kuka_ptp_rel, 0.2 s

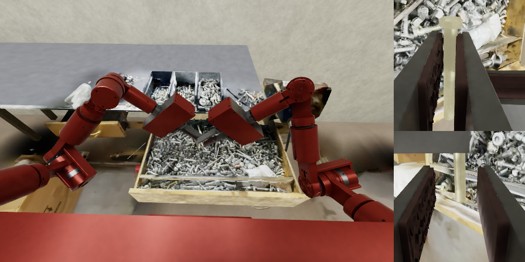R joints 146 -97 -103 -82 55 111 49, 415 -10 40, 1 70 -71, -2 -71 -70, 22. L joints -131 -91 138 -104 -55 86 -70, 443 9 29, -2 -71 -71, -2 -71 71, 6. Torso joints 447. Base. Head 0 52. Camera 113 2 485, 61 2 -79, 3 -100 -1

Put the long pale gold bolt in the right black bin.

R: PTP_REL {A1 0.12, A2 0.39, A3 -0.84, A4 0.29, A5 0.37, A6 -0.91, A7 0.28}
L: GRIP(0.0)
